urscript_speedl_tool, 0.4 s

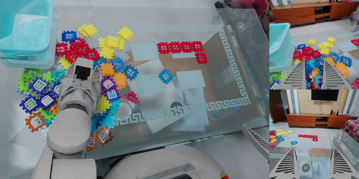R 545 520 108, -22 39 89, 97 -3 25, 119. L -7 594 273, 5 65 76, 100 2 -8, 56. Camera 697, 23 91 33, 97 -25 0

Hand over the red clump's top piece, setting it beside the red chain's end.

speedl(in_tool([0.000, 0.000, 0.000, 0.00, 0.00, 0.00]), a=5) # right
rq_move(2) # right
speedl(in_tool([0.032, -0.029, 0.186, 0.10, -0.21, 0.09]), a=5) # left
rq_move(135) # left
